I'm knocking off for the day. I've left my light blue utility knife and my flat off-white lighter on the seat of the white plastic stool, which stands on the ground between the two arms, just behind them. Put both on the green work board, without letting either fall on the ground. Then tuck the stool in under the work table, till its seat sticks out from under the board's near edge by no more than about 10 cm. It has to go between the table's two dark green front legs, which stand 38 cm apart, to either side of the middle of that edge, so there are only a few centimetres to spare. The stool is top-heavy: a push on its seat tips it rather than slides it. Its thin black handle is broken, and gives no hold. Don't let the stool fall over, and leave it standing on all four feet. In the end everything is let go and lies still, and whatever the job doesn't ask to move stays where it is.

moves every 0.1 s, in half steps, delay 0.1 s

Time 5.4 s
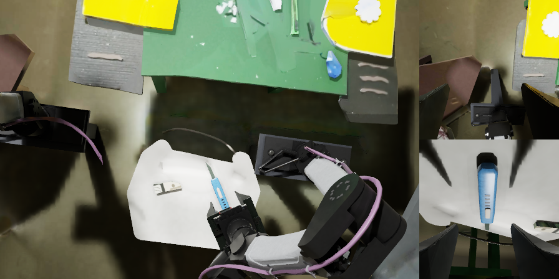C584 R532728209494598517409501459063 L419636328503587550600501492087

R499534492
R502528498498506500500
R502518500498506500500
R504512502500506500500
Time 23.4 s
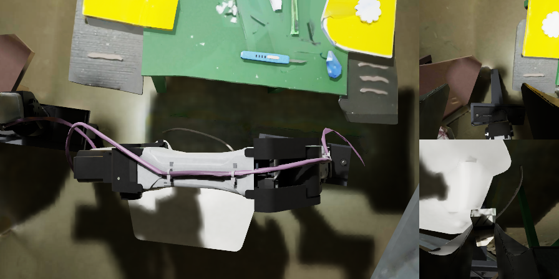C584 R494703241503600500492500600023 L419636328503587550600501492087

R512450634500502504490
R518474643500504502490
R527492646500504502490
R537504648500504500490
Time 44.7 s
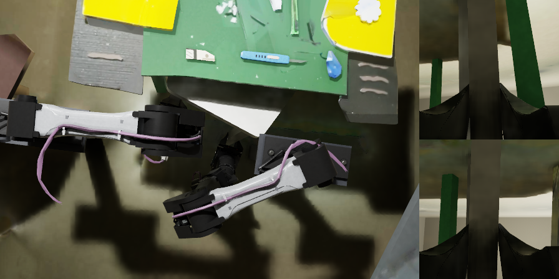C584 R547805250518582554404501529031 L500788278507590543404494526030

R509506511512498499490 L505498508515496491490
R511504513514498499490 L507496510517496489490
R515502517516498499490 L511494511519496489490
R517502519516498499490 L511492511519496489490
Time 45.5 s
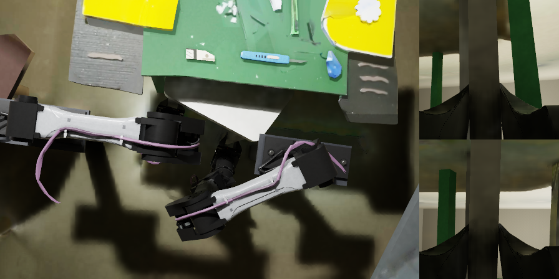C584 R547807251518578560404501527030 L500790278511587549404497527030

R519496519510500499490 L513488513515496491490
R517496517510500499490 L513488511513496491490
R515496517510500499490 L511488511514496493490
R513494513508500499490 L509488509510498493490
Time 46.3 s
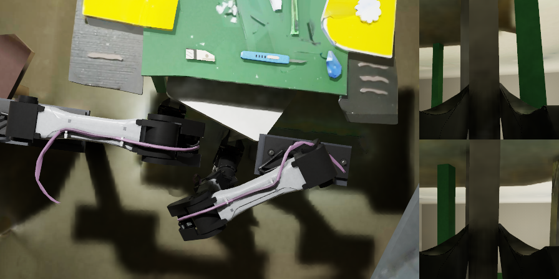C584 R549807253518575564404500527030 L501789279513583554404498527030

hold
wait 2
R502498502 L498498502
R502496502 L498496502
R504492506 L498492504
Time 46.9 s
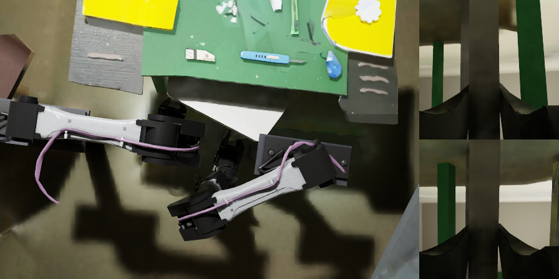C584 R549807253518575564404500527030 L501788279514583554404498527030

R505488508 L498490504
R507484514502498498490 L501486510502498500490
R507484516 L505484514
R508486522 L507484520
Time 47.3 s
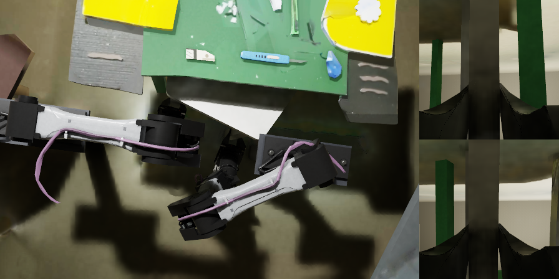C584 R550806255517574566403500525030 L501788280514582555403500525030

R508486527 L510484525502500500490
R510488531500500496490 L512484529
R512490533 L514486531502500502490
R512492533 L514488531
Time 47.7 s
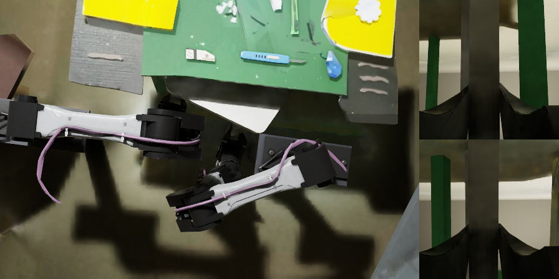C584 R550805259516574566403500524030 L502788283514582556403500523030

R517492537502500496490 L514488533
R523490538504500494490 L518490533500500500490
R527490542504498494490 L520490533
R529490544503496492490 L522492532500498496490
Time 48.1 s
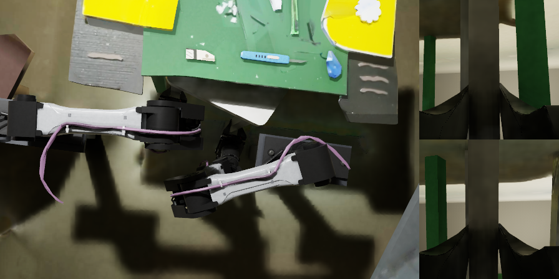C584 R550806263515574565403498524030 L501788287512582557403498523030

R533488544505496492490 L524492532
R535490540505498490490 L526496528
R533494534505498490490 L524500524
R530500526503498490490 L521506517
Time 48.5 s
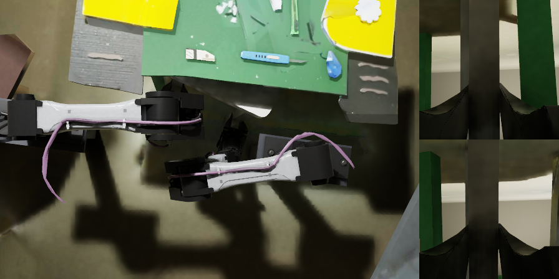C584 R551806268514574566403498522030 L502787292511581558402498522030

R529506518503498490490 L521512509
R525510510501500492490 L518516503
R518514505502500494490 L514518499
R512512503 L508514497
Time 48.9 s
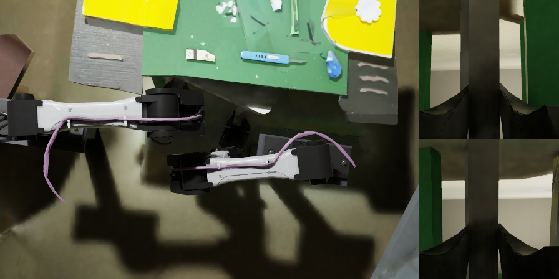C584 R553807270515573567402500522030 L504789293513581558402500521030

R510512501 L506514496
R510512499 L506514494
R510512499 L506514494
R510512499 L506512494
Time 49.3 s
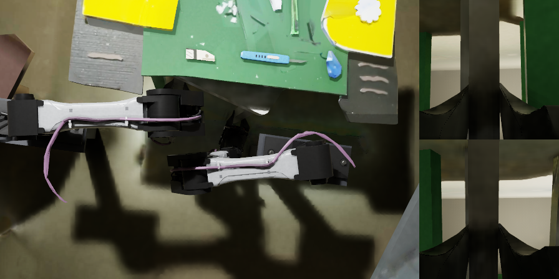C584 R553808270515572568402500522030 L504790293513580558402500521030

R510510497 L506512494
R510510497 L506510494
R510508499 L506510494
R510508499 L506510494
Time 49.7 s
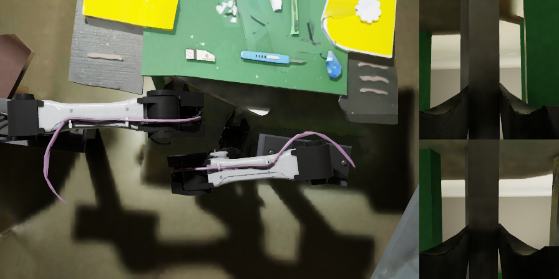C584 R553808270515571568402500522030 L504790293513580559402500521030

R510508497 L506510494
R510508497 L506510494
R508508497 L506510494
R506506498 L504508494
R504506498 L502508494
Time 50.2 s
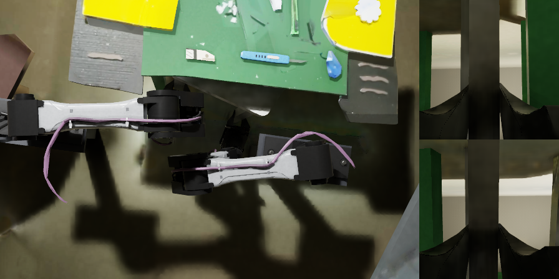C584 R553808270515571569402500521030 L504791293513580559402500521030

R504504498 L502508494
R504504498 L502508494
R504504498 L502508494
R504504498 L502508494
R504504498 L502506494
R502504498 L502506494
R504504498 L502506494
R502504498 L502506494
R502504498 L502506494
R502504498 L502506494
R502504498 L502506494
R502504498 L502504496
R502504498 L500504496
R502502496 L500504496
R502502498 L500504498
L500504498
L500504498
L500504498
L500504498
L500504498
L500504498
R500506494 L497506492
R499508492 L497510488
R497508492 L497510490
R500506494 L497508490
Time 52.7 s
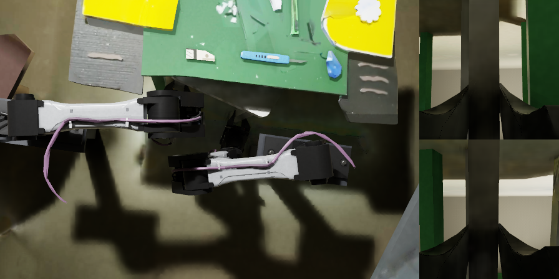C584 R554809270516571569402501522030 L504791293513580558402500521030

R500506494 L497508492
R500506494 L497508492
R500506496498500500533 L497508492500500500534
R500506496498500500533 L498506494500500500534
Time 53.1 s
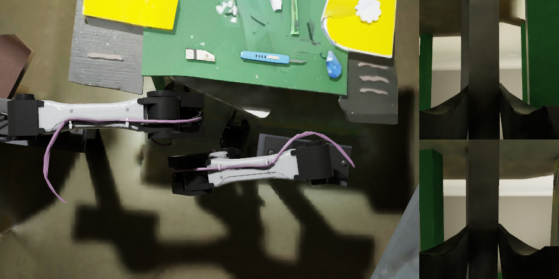C584 R554810269517572568403502522034 L504791292513581557402501521033

R498502498500500502527 L496506494500500502528
R471488508511498511500 L484506499502502506500
R467486510513498513500 L482504499502502506500
R469484510513498513500 L484504499503502508500
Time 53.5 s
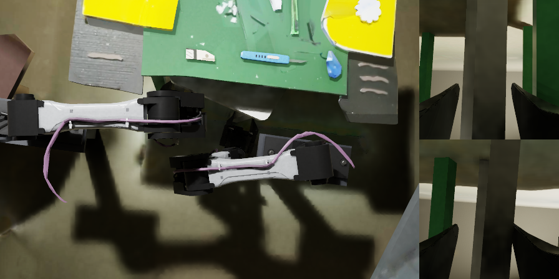C584 R558812268521575563403508523062 L506792292514581557402504520062

R469484510513498511500 L484504499502502506500
R470484504513498511500 L488500495502502506500
R470482500511496509500 L487496491502502506500
R467478484511496509500 L490488477
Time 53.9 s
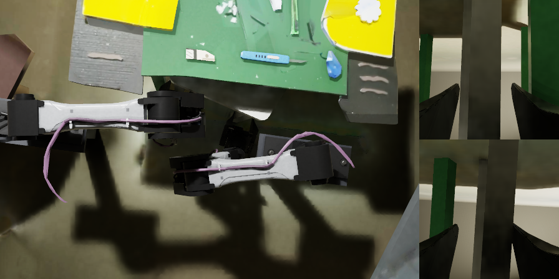C584 R558811268520574564403506524062 L505792292513581556402502520062

R464474473509498507500 L492482467
R461470455507500510500 L495470452
R458470441503502514500 L504458446503498492500
R457470429501504516500 L514442439503496488500
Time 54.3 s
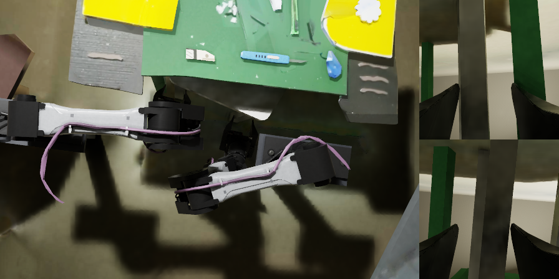C584 R556806262520571568402509519062 L499792284510582556403495523062

R463472429499508516500 L522436440503494486500
R469476438497510516500 L528440448503492482500
R474480446497510514500 L529446458501492482500
R479482455499508510500 L527450464501492484500
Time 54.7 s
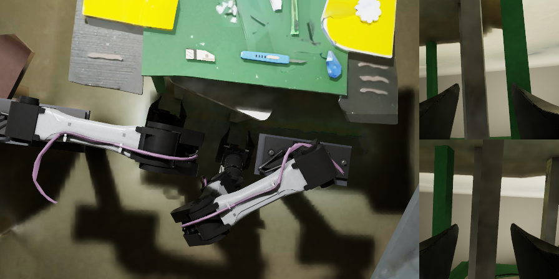C584 R552801253518571568402505520062 L497787275510581557403495523062

R481484463499504508500 L528454468501494486500
R479488465499504508500 L528460472501496486500
R478488470499502508500 L526462476501496486500
R478490472499502508500 L527464480501496486500
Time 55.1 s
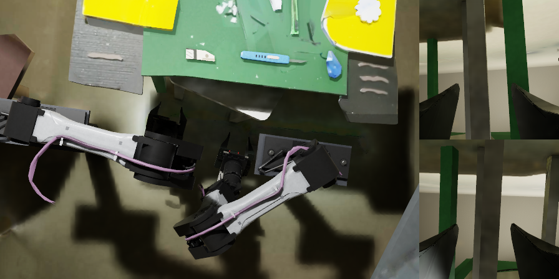C584 R552799249519571568403505522062 L497785272510581558403496522062

R478488474498500506500 L529464480499496488500
R478488474 L527464480499498488500
R476488472498500506500 L530462476499498488500
R476492476498500506500 L531466480499498488500
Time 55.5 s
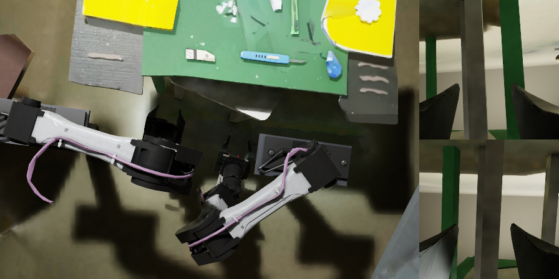C584 R552798247519571568403505523062 L496783270509581558402496521062

R477494482496500506500 L531470484499498488500
R479496485498498506500 L531472488499498488500
R481494489 L531472490499500488500
R481494489 L531474490499500488500
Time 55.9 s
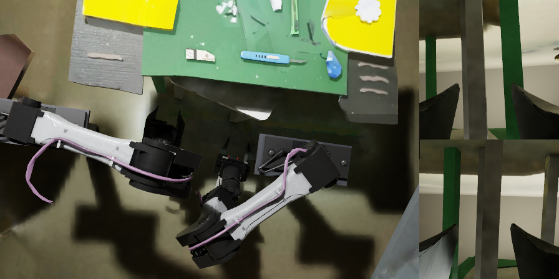C584 R551798246519571567403504523062 L495782269509581558402496520062

R481494491 L533474490499500490500
R483496491 L529478490499500490500
R488496495 L520486495500500494500
R494496500 L508494497
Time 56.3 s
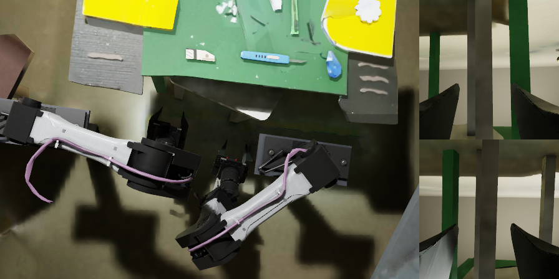C584 R550797244518572567403503523062 L499779268512581558402500521062

R496498502
R496498502
R496498500
hold
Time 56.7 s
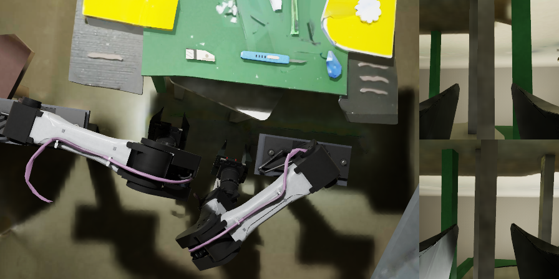C584 R549797244517572567403502522062 L499779268513581558402501521062

hold
hold
hold
hold
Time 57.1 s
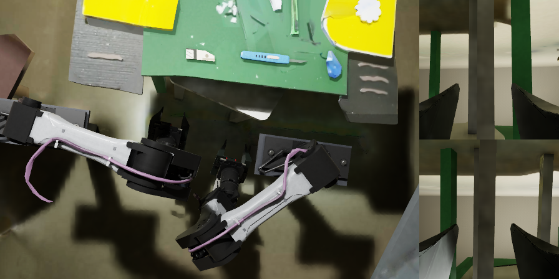C584 R549797244517572567402502522062 L499779268513581558402500521062

hold
hold
hold
hold
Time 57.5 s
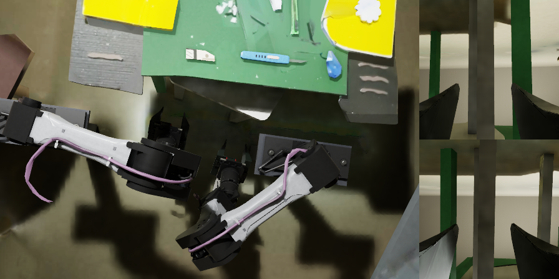C584 R549797244517572567402502522062 L499779268513581558402500521062

hold
hold
hold
hold
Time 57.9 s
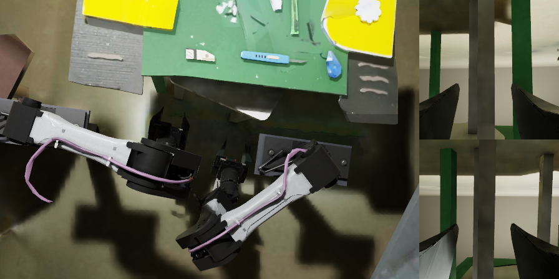C584 R549797244517572567402502522062 L499779268513581558402501521062

hold
hold
hold
hold
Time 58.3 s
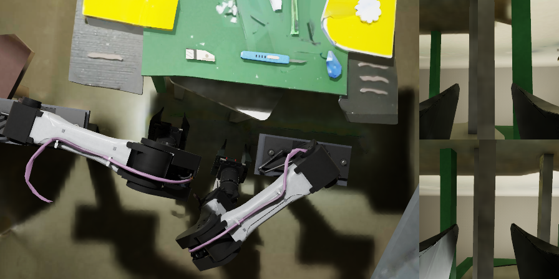C584 R549797244517572567402502522062 L499779268513581558402501521062

done
